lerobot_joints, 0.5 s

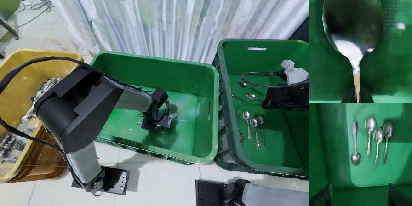R joints -24 92 81 -71 0 -23, 288 -356 257, 14 -6 -99, -1 -100 6, 60. L joints -31 115 54 -28 0 61, 258 74 30, 0 0 -100, -100 4 0, 6. Camera 56 -3 653, 46 11 -88, 12 -99 -6
{"right_j1.pos": -23.6, "right_j2.pos": 91.5, "right_j3.pos": 80.9, "right_j4.pos": -70.9, "right_j5.pos": -0.2, "right_j6.pos": -23.2, "right_grip.pos": 61, "left_j1.pos": -31.3, "left_j2.pos": 115.2, "left_j3.pos": 53.6, "left_j4.pos": -28.5, "left_j5.pos": -0.2, "left_j6.pos": 61.2, "left_grip.pos": 6}

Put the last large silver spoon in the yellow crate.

{"right_j1.pos": -23.6, "right_j2.pos": 91.5, "right_j3.pos": 80.9, "right_j4.pos": -70.9, "right_j5.pos": -0.2, "right_j6.pos": -23.2, "right_grip.pos": 61, "left_j1.pos": -29.1, "left_j2.pos": 102.8, "left_j3.pos": 55.3, "left_j4.pos": -46.6, "left_j5.pos": -0.2, "left_j6.pos": 58.5, "left_grip.pos": 0}
